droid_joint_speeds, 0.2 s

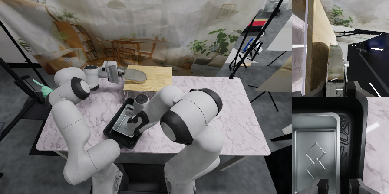R joints 23 4 16 -157 5 164 102, 318 38 122, 3 7 -100, -38 -92 -8, 27. L joints 37 52 -29 -87 -60 92 84, 658 181 223, -2 -100 -1, 4 -1 100, 16. Camera -180 -26 1122, 57 2 -82, 4 -100 0

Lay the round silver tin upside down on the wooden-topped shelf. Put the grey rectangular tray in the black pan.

[0.00, 0.00, 0.00, 0.00, 0.00, 0.00, 0.00, 0.66, 0.00, 0.06, 0.01, 0.03, 0.02, 0.00, 0.02, 0.59]
